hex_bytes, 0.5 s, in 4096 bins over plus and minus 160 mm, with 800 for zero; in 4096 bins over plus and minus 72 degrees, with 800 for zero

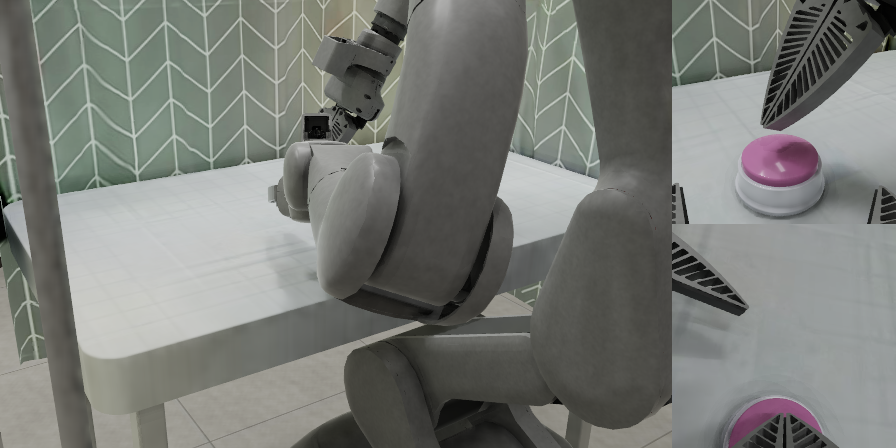R -39 346 1135, -48 86 -16, -59 -19 78, 0. L -33 363 1051, -5 37 93, 100 1 5, 113. Camera 427, 0 36 93, 100 -1 0

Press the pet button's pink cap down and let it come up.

79280588E800800800FFF7FC8008018048008010B9
